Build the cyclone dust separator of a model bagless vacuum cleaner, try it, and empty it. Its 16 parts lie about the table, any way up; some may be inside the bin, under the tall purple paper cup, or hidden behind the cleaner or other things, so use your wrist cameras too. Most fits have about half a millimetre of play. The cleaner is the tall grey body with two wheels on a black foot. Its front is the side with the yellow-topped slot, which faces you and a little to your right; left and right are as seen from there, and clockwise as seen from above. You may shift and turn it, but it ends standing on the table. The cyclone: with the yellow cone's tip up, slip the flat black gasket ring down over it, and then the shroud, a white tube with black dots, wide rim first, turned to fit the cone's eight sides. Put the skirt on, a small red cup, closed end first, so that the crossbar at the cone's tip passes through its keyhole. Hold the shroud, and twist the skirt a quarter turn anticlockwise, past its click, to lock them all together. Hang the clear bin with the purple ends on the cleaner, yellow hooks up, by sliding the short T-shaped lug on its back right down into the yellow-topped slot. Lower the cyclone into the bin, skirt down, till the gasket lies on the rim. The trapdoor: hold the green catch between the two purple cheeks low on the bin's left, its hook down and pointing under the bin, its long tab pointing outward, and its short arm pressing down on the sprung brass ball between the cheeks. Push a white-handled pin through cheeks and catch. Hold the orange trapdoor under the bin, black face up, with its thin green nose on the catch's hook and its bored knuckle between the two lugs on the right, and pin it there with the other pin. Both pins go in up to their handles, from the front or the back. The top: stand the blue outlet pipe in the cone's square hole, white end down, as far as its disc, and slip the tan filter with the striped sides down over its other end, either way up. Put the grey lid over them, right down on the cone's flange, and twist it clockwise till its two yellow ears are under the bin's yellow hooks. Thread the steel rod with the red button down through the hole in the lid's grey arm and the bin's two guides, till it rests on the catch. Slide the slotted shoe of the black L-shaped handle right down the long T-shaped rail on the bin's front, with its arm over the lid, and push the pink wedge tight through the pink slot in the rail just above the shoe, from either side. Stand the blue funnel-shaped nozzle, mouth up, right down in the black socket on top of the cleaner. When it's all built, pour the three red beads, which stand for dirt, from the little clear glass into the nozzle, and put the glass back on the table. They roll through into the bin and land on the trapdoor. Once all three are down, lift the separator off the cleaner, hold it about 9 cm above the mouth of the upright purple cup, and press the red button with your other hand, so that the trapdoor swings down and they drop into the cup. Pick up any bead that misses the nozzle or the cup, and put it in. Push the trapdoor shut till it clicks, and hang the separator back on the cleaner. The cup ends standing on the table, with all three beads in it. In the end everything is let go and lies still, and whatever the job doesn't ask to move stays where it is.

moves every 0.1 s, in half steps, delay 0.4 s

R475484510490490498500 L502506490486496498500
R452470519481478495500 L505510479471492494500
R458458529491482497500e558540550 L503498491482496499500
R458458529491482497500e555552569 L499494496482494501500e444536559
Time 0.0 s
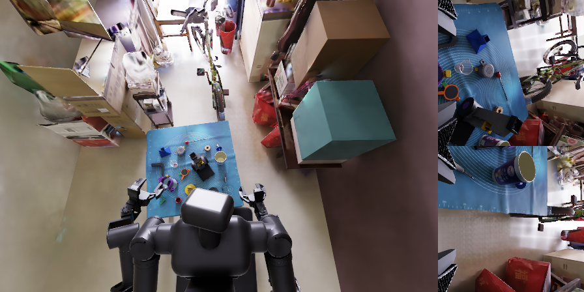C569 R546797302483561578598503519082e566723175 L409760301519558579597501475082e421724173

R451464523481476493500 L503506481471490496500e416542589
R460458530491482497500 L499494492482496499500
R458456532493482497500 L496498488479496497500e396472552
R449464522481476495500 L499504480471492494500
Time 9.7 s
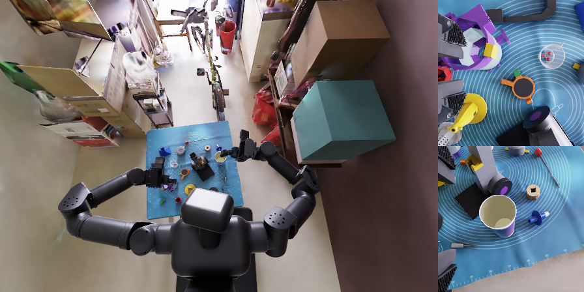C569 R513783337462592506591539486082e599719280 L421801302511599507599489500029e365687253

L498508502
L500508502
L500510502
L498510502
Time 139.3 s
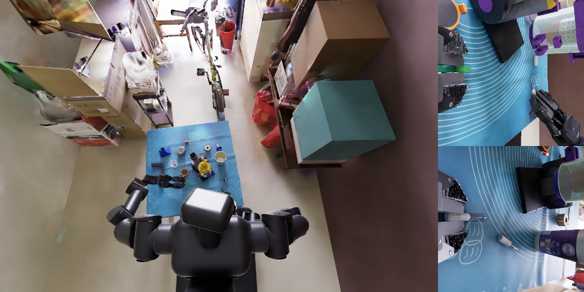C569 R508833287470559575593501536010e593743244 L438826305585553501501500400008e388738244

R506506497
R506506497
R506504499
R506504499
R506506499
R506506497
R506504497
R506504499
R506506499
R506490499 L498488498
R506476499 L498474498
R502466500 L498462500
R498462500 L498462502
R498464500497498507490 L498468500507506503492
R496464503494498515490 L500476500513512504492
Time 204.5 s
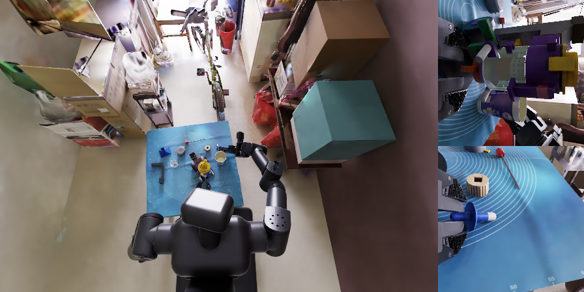C569 R501829368436572526575566503013e563728293 L474816305508524597600502491023e410749215

R521460495506490499490
R542454494509482495490
R551444488513476492490
R557442475517470489490
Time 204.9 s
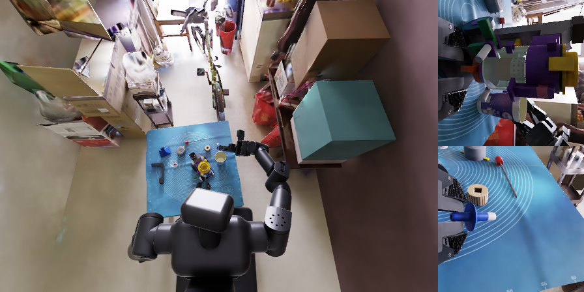C569 R501822368436572525575566504013e571727292 L474816305508524597600502491023e410749215

R556446457516466487490
R547456449515468490490
R536464446515472492490
R525476454509478493490
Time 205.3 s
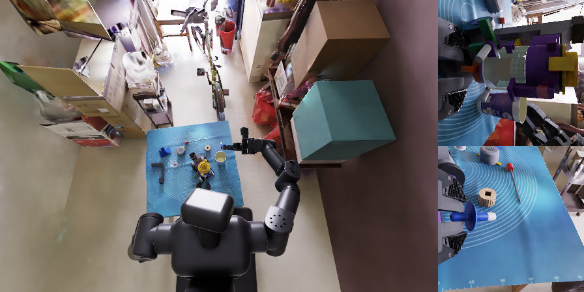C569 R511813366436574522577561519013e583722290 L474816305508524597600502491023e410749215

R523482448509478493490
R526484442513474492490
R524488446511478494490
R515492441509478495490
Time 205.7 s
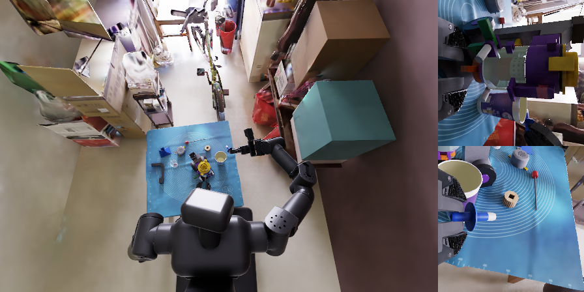C569 R521805357438577517575552541013e596715285 L474816305508524597600502491023e410749215

R520496432511476492490
R517498439509478493490
R515500435509478493490
R514502431511474492490
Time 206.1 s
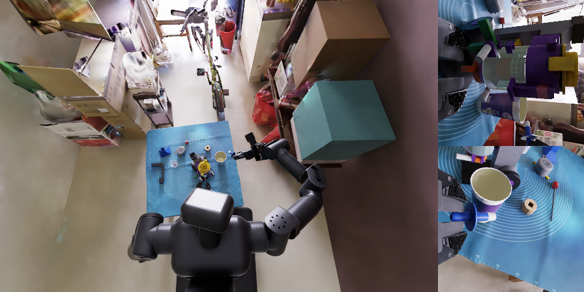C569 R527802346440579513570543557013e605710279 L474816305508524597600502491023e410749215

R513504437507478493490
R507508436509478493490
R510512432513472492490
R505512439507478495490
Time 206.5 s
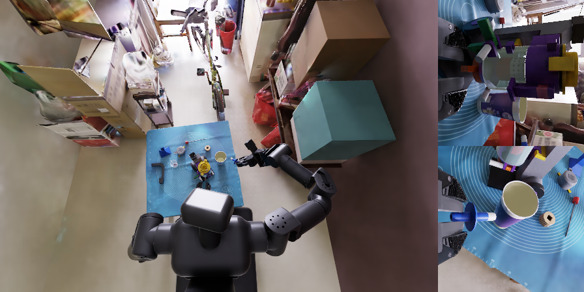C569 R532801335444582511562533571013e611706273 L474816305508524597600502491023e410749215

R495518442507478493490
R493528438513472490490
R493520451505482495490
R483528456505480495490
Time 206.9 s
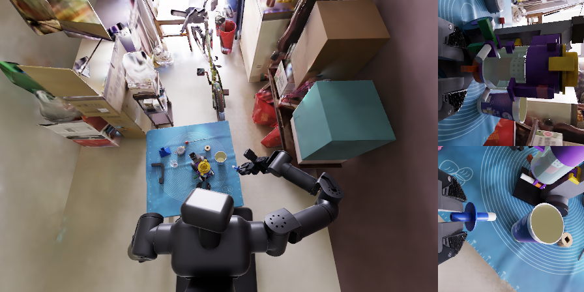C569 R535803323448585508550523583013e616703267 L474816305508524597600502491023e410749215

R478540459515472490490
R464544451509472493490
R464540463507478493490
R475530481505486495490
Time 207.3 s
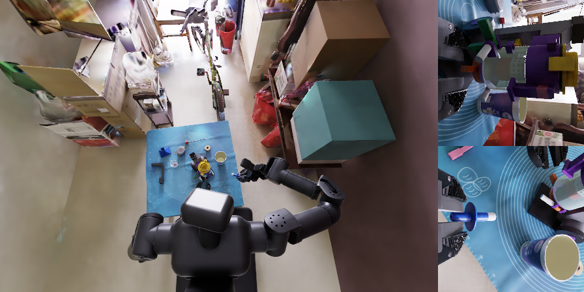C569 R534808314452588507537513592013e616704265 L474816305508524597600502491023e410749215

R482522485502492498490
R487518494502494498490
R487518494502494498490
R487522494502494498490
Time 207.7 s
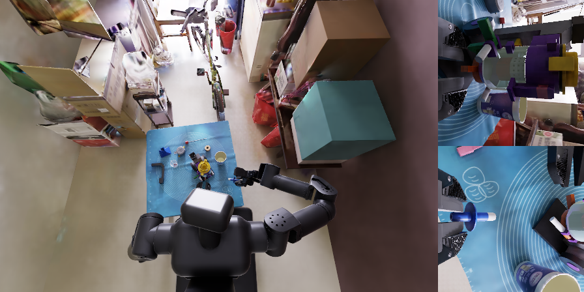C569 R528815308456590506522503598013e613709267 L474816305508524597600502491023e410749215

R489524494501494496490
R495516495
R499514496
R504518499
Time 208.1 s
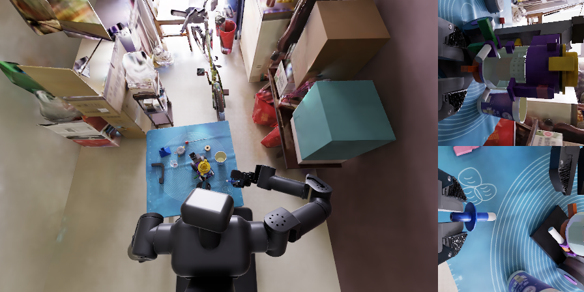C569 R525819307457590506516501599013e611711270 L474816305508524597600502491023e410749215

R500518498
R500518498
R499516496
R501518496
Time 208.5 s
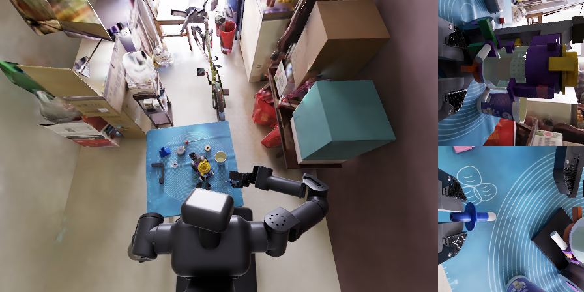C569 R524822307459591506514500599013e609714271 L474816305508524597600502491023e410749215

R501514496
R502506498
R500502498
hold
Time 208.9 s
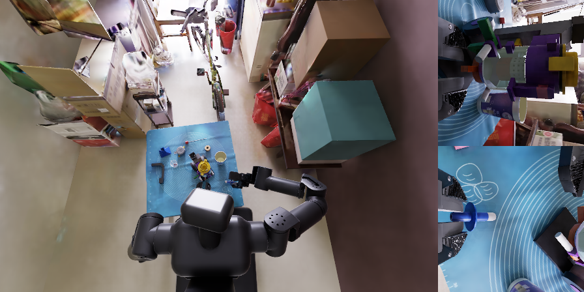C569 R524825307459591506514500599013e608715271 L474816305508524597600502491023e410749215

hold
R500508498
R500514498
R500516498500498500490
R500516498
R499510496
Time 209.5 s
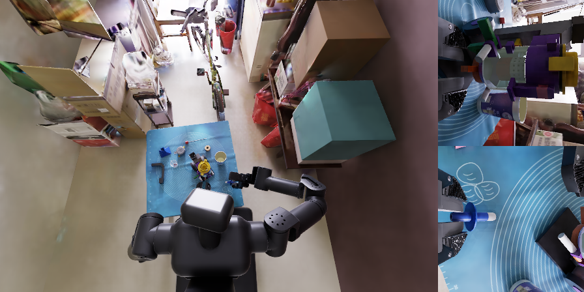C569 R524826306459591506514500599013e608716271 L474816305508524597600502491023e410749215

R501506496
hold
R499502496
R499500496
